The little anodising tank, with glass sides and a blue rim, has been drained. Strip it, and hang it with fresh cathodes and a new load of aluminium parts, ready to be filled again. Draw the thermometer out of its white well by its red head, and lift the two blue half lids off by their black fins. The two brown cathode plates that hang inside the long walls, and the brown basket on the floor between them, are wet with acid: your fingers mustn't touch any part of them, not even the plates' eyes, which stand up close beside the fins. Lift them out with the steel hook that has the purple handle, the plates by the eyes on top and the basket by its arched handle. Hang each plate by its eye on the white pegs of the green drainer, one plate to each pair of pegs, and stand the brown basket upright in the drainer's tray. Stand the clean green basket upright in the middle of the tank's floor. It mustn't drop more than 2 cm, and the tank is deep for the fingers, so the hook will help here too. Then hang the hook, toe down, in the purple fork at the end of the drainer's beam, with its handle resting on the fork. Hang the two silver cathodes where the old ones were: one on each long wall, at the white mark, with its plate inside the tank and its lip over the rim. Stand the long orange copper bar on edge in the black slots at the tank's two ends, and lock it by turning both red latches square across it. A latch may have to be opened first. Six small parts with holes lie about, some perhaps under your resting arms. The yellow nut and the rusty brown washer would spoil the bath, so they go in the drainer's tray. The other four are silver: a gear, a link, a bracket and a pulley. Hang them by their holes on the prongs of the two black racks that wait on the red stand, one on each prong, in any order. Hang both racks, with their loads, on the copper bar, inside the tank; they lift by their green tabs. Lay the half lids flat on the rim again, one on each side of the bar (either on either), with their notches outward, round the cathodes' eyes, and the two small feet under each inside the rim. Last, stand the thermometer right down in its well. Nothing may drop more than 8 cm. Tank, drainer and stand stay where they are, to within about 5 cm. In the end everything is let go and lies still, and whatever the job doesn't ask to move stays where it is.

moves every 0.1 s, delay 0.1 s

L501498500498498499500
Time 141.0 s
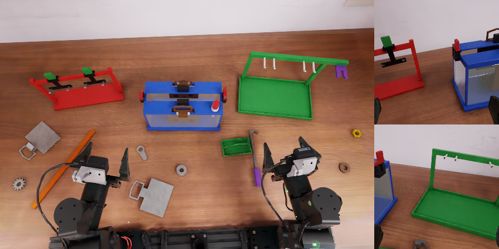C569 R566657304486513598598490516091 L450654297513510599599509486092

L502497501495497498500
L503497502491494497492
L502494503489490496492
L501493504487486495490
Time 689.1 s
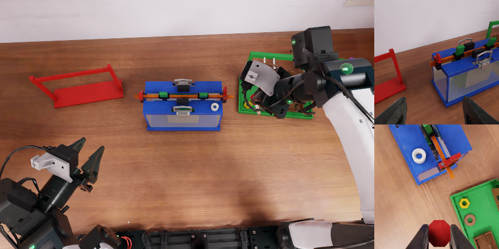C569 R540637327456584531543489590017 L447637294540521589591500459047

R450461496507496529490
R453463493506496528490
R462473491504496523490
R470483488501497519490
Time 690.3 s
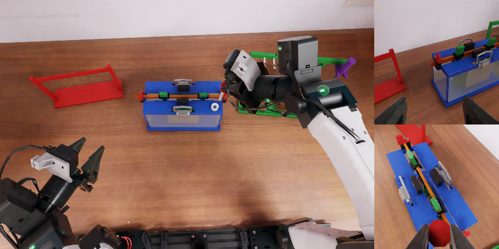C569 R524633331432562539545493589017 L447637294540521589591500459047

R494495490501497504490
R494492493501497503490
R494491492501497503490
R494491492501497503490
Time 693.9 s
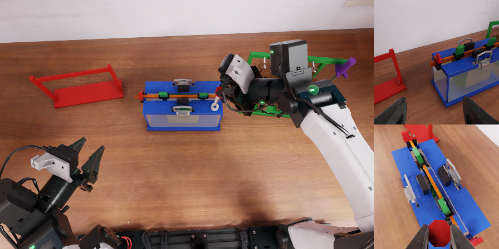C569 R521638331430563534543499590017 L447637294540521589591500459047

R499523506494500498490
R499520505494500498490
R499520505494500498490
R499519505495500498490
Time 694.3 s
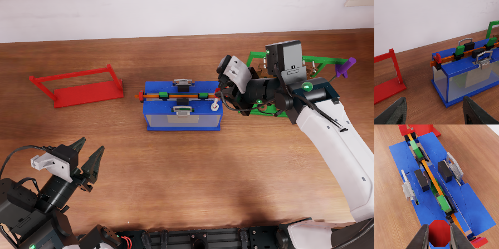C569 R521642331431565532543502590017 L447637294540521589591500459047

R499518505495500498490
R500516504496500498490
R500510503
R500505502499500499490
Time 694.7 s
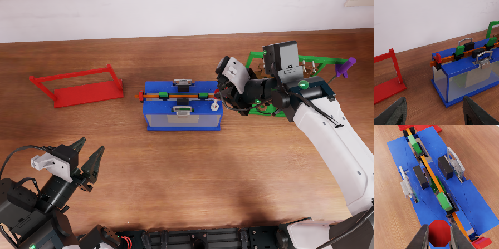C569 R521644332431566530543503590017 L447637294540521589591500459047

R499505503
R499505503
R499505503
R500505503
R500505503
R500504503
R500505504
R500505503
R500505503
R500505503
R500505503
R500505503
R500505503
R501510503498498500490
R503515502498495500490
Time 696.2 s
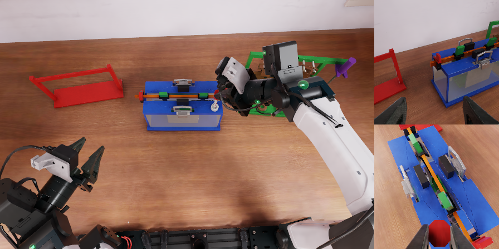C569 R521644332432567529543504590017 L447637294540521589591500459047

R503517502498493500490
R502516500498491501490
R502515499499491501490
R502513500500491502490
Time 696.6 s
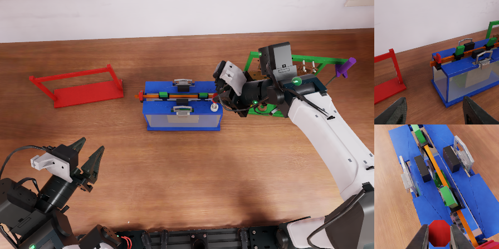C569 R520651332430568522536507593017 L447637294540521589591500459047

R503511500501491502490
R503512499500491502490
R502512499500492502490
R502510500501493502490
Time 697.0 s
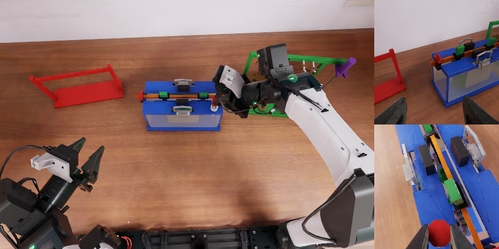C569 R520655331428568516529507596017 L447637294540521589591500459047

R503506500501495502490
R503507500500495502490
R503508500500495502490
R503508500499496501490
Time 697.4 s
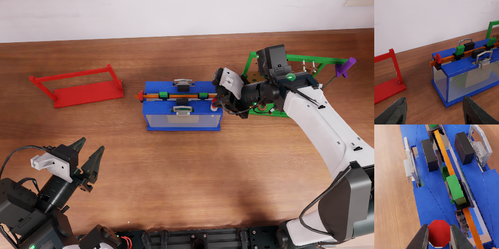C569 R520657331427567514524506597017 L447637294540521589591500459047

R501502498500497501490
R499497497
R500497498
R500497498
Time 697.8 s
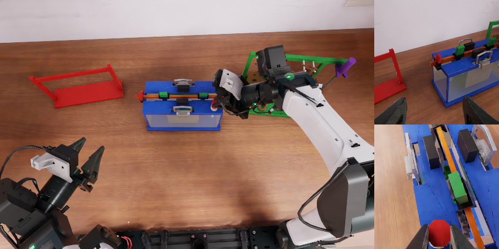C569 R520658331427567513522506597017 L447637294540521589591500459047

R501497499
R501497499
R501497499
R501497499
R501497499
R500497500
R500497500
R500497501
R500497501
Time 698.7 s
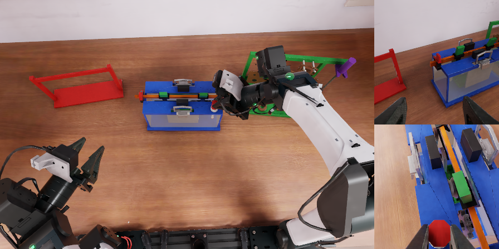C569 R520658330427567512522507597017 L447637294540521589591500459047

R500498501
R500497501
R500497501501500501518
R500498501501500501518
R500498501501500501514
R500498501
R500498501
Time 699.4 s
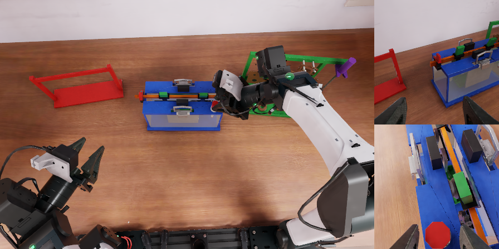C569 R520657330426567512521507597033 L447637294540521589591500459047

R500498501
R507485501503500500500
R513472501505500500500
R520460501506500501500
R525450502508500501500
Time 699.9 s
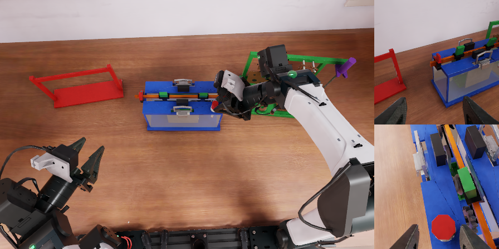C569 R523655329427568509522510597033 L447637294540521589591500459047

R528458494508504503500
R529469488509508505500
R531481478508514508500
R531490473508517510500
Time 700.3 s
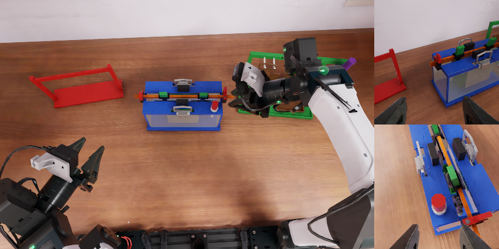C569 R533644327425563521529502596033 L447637294540521589591500459047

R531494471506520511500
R530494471504521512500
R530495471503521513500
R530497472503521513500
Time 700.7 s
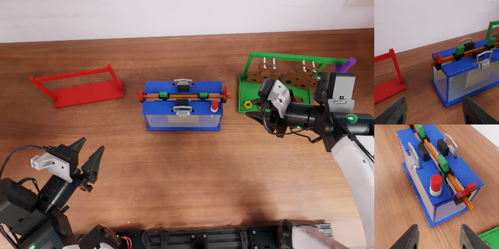C569 R544641318426551544549495587033 L447637294540521589591500459047

R529497472503521514500
R529497473503520514500
R528498474504520514500
R526498476504518513500
